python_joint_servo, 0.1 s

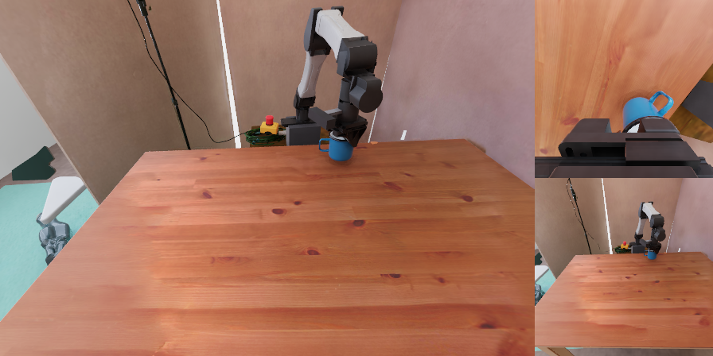R joints 8 120 103 -74 0 78, 379 95 77, -3 0 -100, -94 -33 3, 11. Camera 994 -177 419, -80 0 -59, 4 100 -6
arm.servo_j([0.135, 2.098, 1.789, -1.293, 0.001, 1.366])
arm.gripper.move(0.011)

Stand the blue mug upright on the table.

arm.servo_j([0.133, 2.093, 1.752, -1.249, -0.003, 1.364])
arm.gripper.move(0.000)
